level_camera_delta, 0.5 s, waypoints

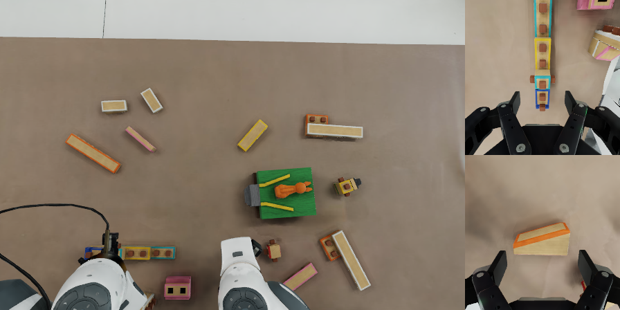R 35 827 -165, 0 100 1, 59 -1 81, 84. L -268 741 -140, -25 97 0, -2 0 -100, 70. Camera 864, 2 99 15, 100 -2 0

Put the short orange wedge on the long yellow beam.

R496524502499501500499 L500500500500500500501
